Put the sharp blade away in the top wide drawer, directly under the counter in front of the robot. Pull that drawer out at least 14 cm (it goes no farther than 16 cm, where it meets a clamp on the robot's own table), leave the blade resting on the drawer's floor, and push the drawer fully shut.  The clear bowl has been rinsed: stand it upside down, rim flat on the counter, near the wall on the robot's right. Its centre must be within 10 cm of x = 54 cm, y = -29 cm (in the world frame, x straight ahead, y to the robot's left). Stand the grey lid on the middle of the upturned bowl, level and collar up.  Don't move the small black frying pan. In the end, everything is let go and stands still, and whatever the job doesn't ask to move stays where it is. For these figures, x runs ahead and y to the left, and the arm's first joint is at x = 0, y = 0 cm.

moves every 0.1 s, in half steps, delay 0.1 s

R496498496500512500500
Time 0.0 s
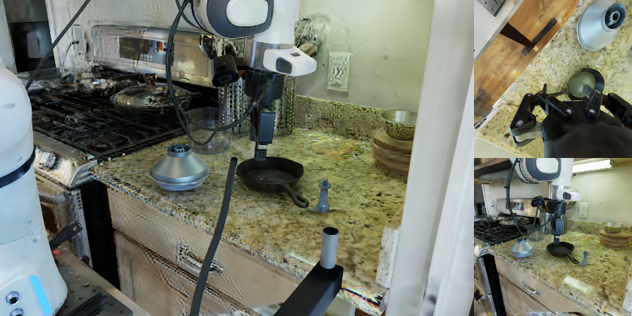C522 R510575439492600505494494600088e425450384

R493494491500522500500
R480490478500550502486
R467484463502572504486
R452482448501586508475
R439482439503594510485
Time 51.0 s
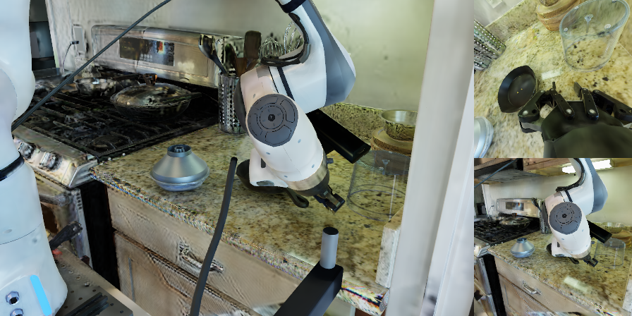C522 R544597434537567564561535429049e454460388

hold
R500490502496496500500
R496480502494492500500
R488452501486484501500
R480428502480478500500
R463412509476472500508
R448406518472468498508
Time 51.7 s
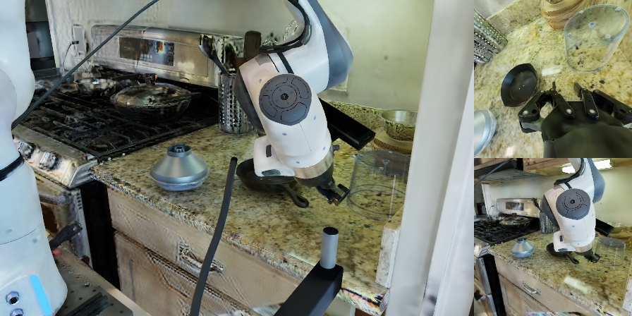C522 R544592433531572563567531432050e450457388

R417416533470464498512
R390430545466460497505
R363446557464456497511
R346456563462454495506
R338464565462452495513
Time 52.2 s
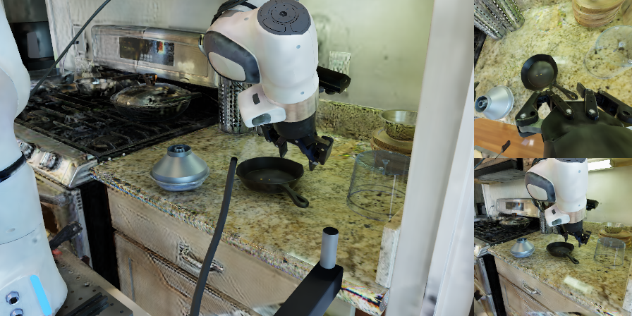C522 R529578440517583553582518446065e431451387

R336470565462450495508
R336476563462450493512
R336480561464450495506
R334488561468454497508
R336492561472458498500
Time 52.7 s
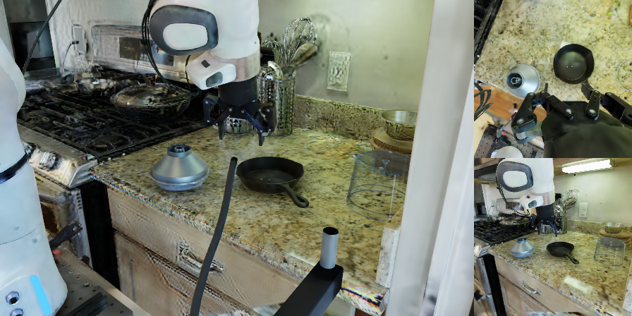C522 R500574454506594535596504472082e410449386

R340498561476462498500
R340502561478466498500
R372516548482474501500
R403528534486480501500
R444542517492488501500
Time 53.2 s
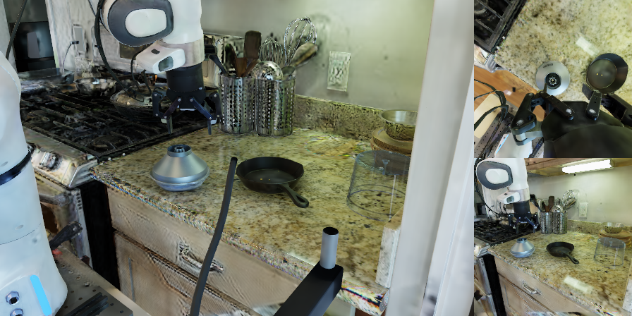C522 R473575465502598522600499493085e397451384

R473552510496492504500
R489550509
R493548513
R493538517
R492528519500494502500
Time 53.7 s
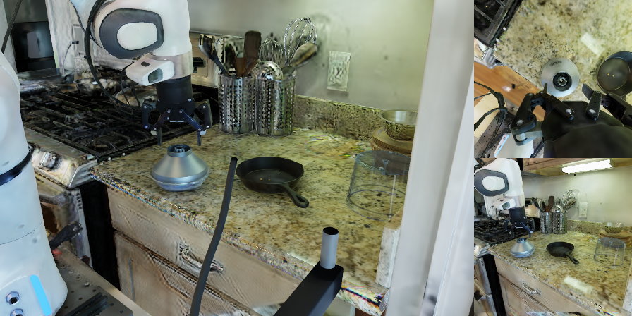C522 R469582465502598519600499495085e399450386

R492518519500494502500
R495512518
R495508516
R497506516
R497506516
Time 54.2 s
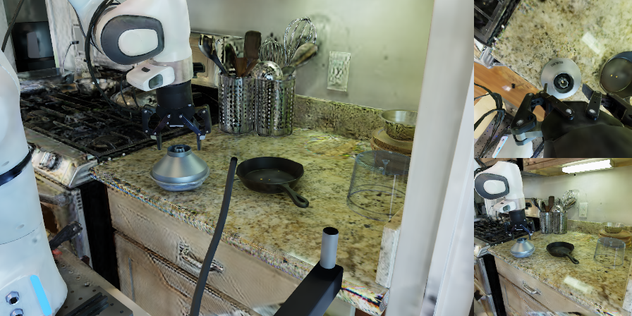C522 R468584465501598518600499496085e402450387

R497504516
R499502514
R501500512
R501500506
hold
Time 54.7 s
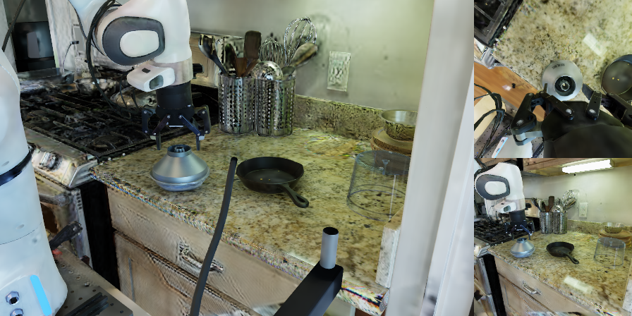C522 R468585467500598519600500497085e403450388

hold
R502498496
R502498496
hold
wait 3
R500498498500500500460
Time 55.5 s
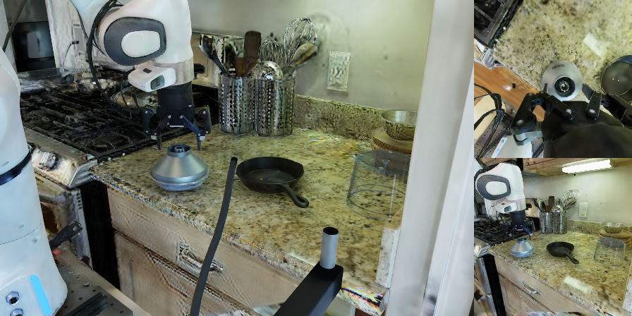C522 R468585467500598519600500497085e404450388

R500498498500500500460
R500498498500500500460
R500498498500500500460
R498498500500500500460
R498498498500500500460
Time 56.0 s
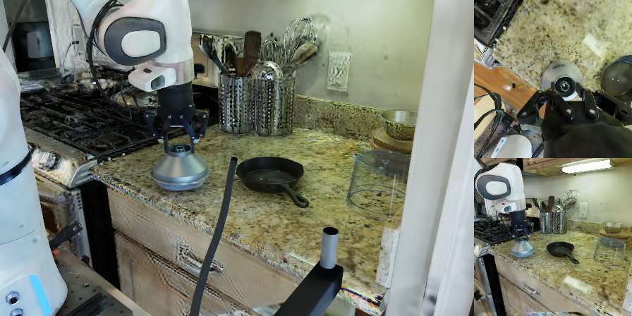C522 R468585467500598519600500498056e404450388

R498498498500500500460
R498498498500500500460
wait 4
R498484498
R498472500
R510442497
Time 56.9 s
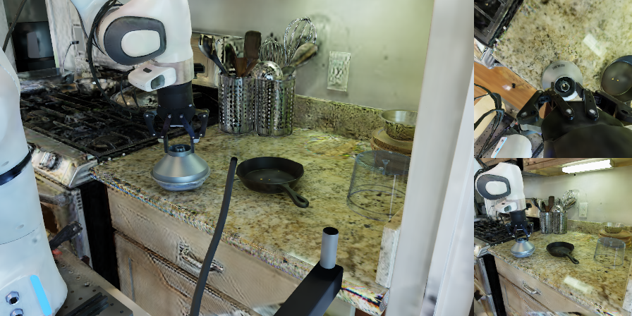C522 R468584467500598519600500498056e403450388

R525416494
R565404485502502500490
R602400478
R635412469500514500490
R651426464500526502490
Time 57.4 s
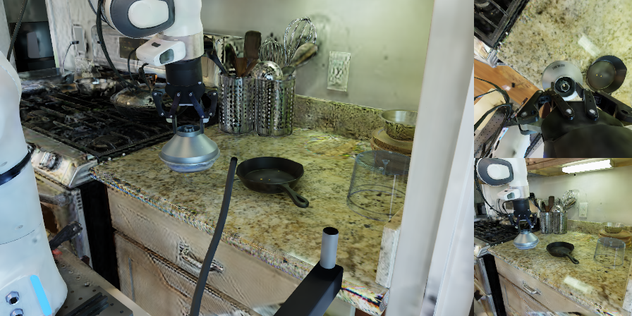C522 R476570464502598519600499496056e396451384

R659440465500538504490
R661450469500548506490
R663456475499556508490
R666460480499560508490
R668462480501560508490
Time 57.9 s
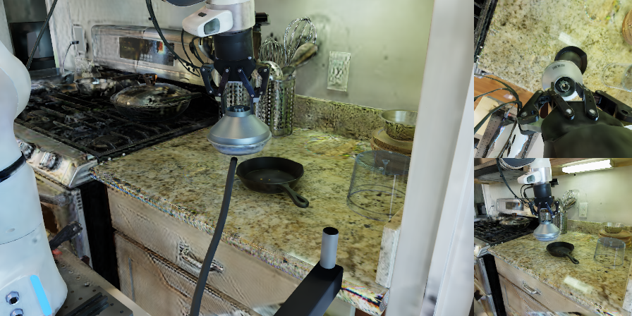C522 R504557454508598518596497472056e403450387

R670464480501558508490
R674474478501550508490
R676482479501540508490
R680496479503528508490
R684506479503518508490
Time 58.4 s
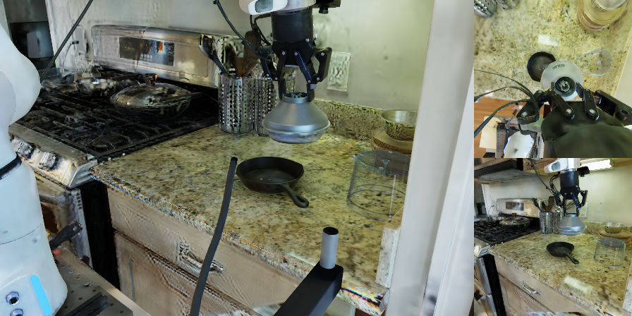C522 R533549446513598515584497446056e421450389

R684514479503512508490
R684520479503508506490
R678524483501506506490
R670526484501504506490
R627538494501502506490
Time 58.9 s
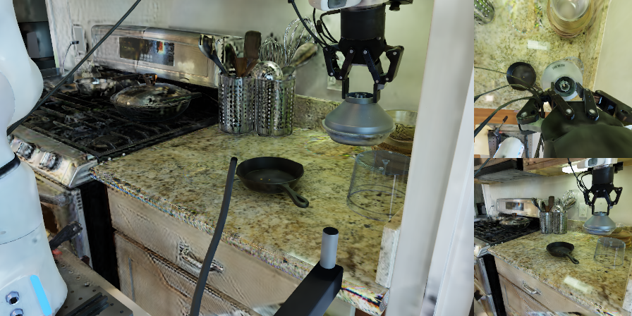C522 R562548439513598515581498441056e444455387

R590548505
R553556512
R529556514
R519546514
R517536513
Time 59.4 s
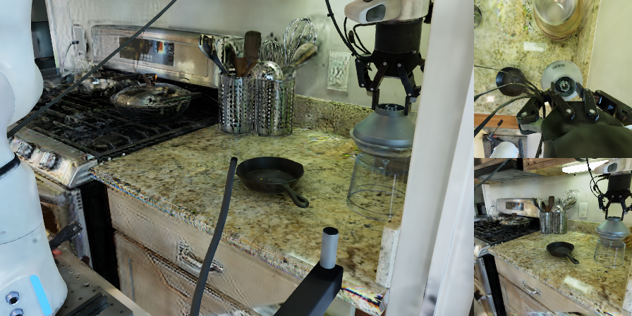C522 R574553437511598515580500440056e457461387

R519528514
R519524514
R519522514
R519522514
R519522514
R519522514
R519520512
R515516507
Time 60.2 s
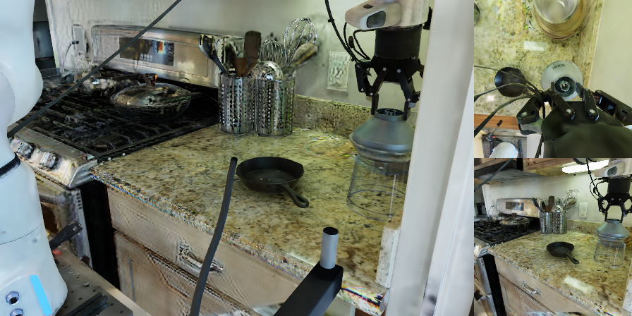C522 R574556438510598515581501441056e458462387

R512508503
R506500500
R500496500
R498494500
R496496500
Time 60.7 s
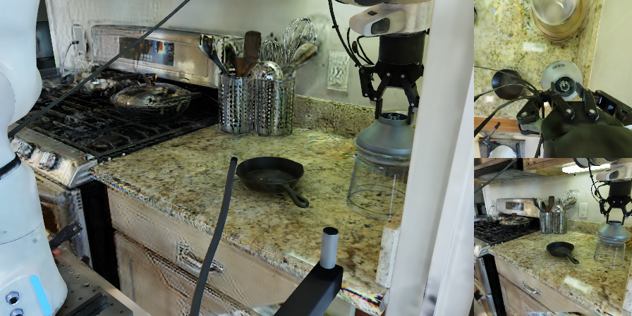C522 R577558439511598516581500441056e460464388

R494498500
R494498498
R494498498
R494498498
R494498498
R494498498
R494498498
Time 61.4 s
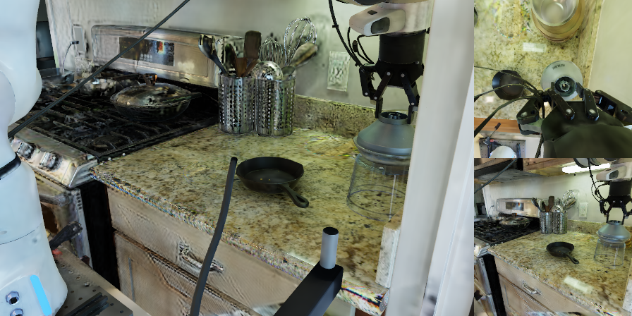C522 R577557439511598516581500441056e460464388

R494500498
R494500498
R494500498
R494500498
R494500498
R494500498
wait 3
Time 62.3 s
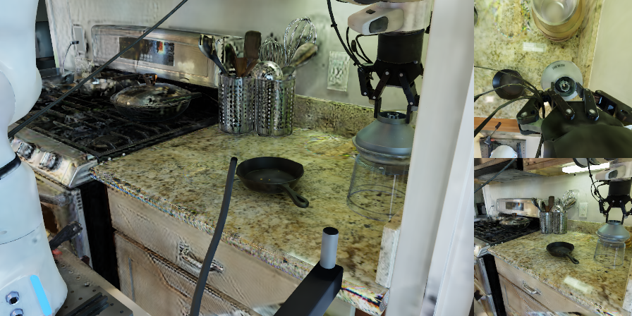C522 R576557439511598515580500441056e460463388

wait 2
R502504500
R502506500
R502510502
R504512502
R504512502
R506512502
R508510505
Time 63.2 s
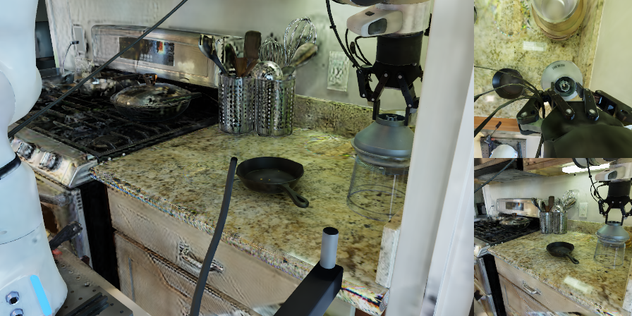C522 R575558438510598515580501441056e460463388

R510508505
R510506505502500498523
R510506505502500498523
R510506505502500498523
R509506507502500498516
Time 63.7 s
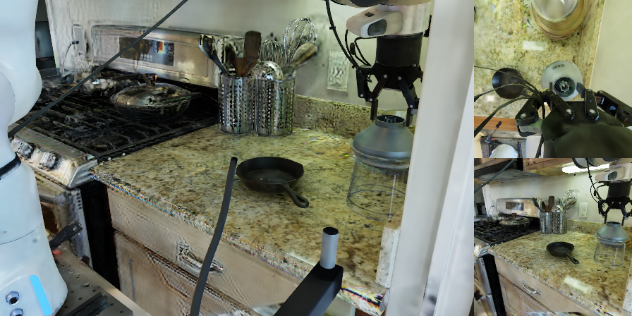C522 R575558438510598515580501441067e460463388

R509506507502500498507
R508508505
R506508504
R504508504
R504506502
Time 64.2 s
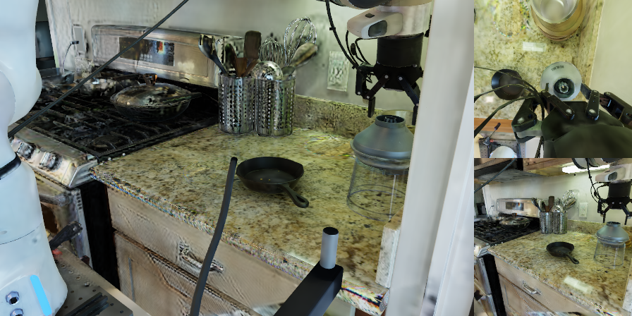C522 R576559438511598515580500440079e460463388

hold
hold
R502496502
R502488502
R502482502
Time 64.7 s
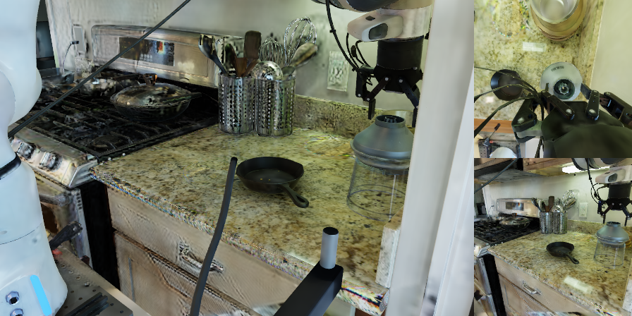C522 R576560439511598516580500440079e460464388

R500466500
R496450500
R476438496
R458430495
R414436493
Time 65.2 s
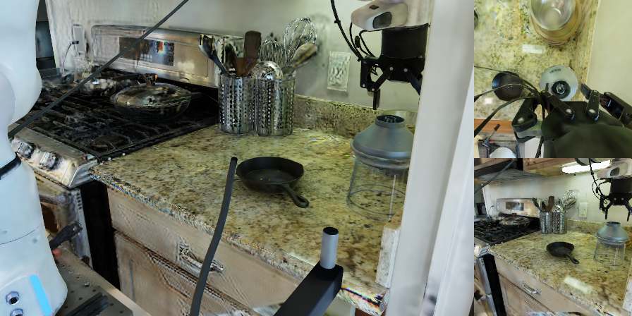C522 R578554439513598516580499440079e459463388

R378446492
R353462488
R341472483
R363482481
R389488481
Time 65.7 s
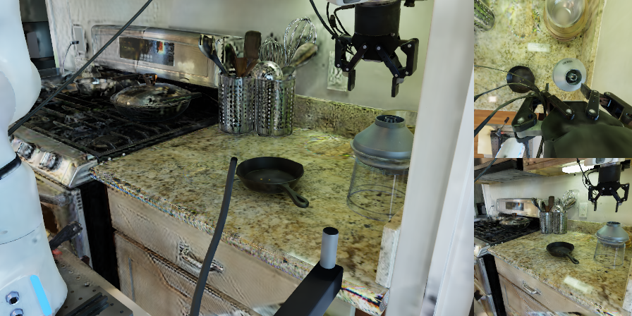C522 R563545440512598516580501440079e446456388

R425496484
R451502486
R469504491
R478504494
R480504494
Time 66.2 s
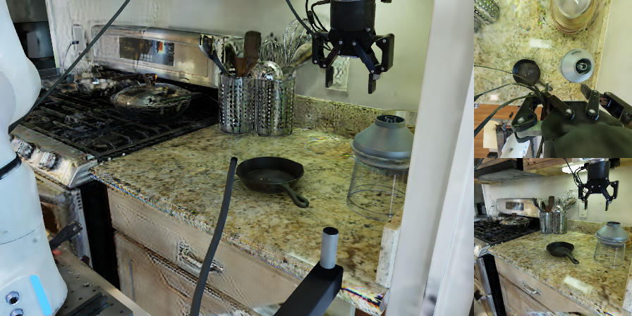C522 R554544438511598515580500439079e437452387

R482502495
R484500495
R489498493
R492498495
R496498498
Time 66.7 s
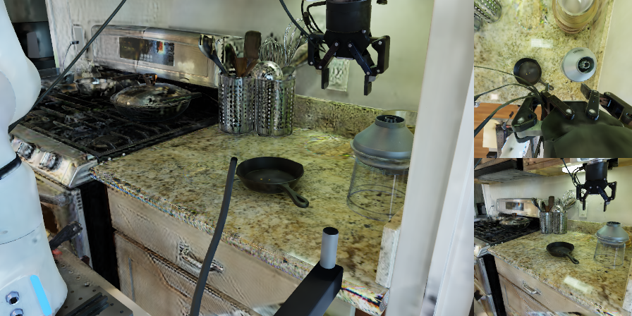C522 R552544438511598516580501440079e435452387

hold
hold
R504502502
R504502502
R504502502
